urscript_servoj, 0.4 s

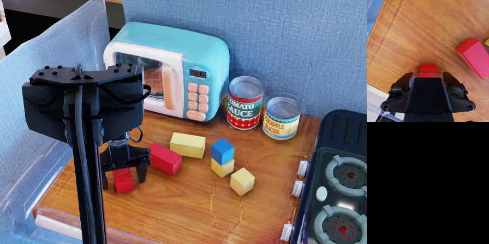R joints 27 23 21 0 45 -11, 286 148 27, -1 0 -100, 61 -79 -1, 51. Camera -166 -163 672, 66 29 -69, 40 -92 0
servoj([0.4664, 0.3966, 0.3676, -0.0053, 0.7839, -0.1907])
rq_move(2)

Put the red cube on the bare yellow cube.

servoj([0.4680, 0.4217, 0.3725, -0.0057, 0.7593, -0.1901])
rq_move(0)
